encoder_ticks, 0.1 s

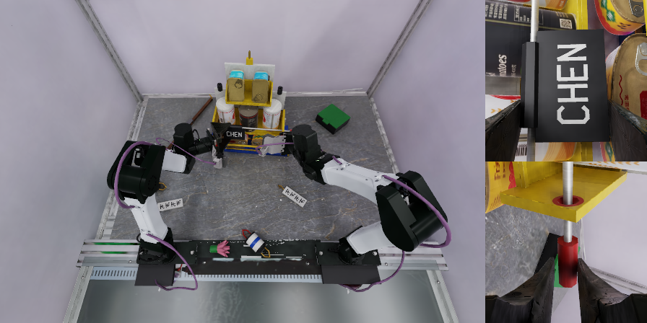R joints 31 87 45 14 15 -73, 404 -153 155, 86 21 -46, 48 -5 88, 15. L joints -12 110 44 53 56 89, 427 99 131, 38 -92 -13, -25 3 -97, 64. Camera -108 16 857, 49 3 -87, 1 -100 -3
2400,3034,2555,2209,2221,1223,15,1916,3305,2550,2646,2682,3062,64

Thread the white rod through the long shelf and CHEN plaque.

2447,3067,2599,2183,2238,1247,12,1916,3305,2550,2645,2682,3062,60
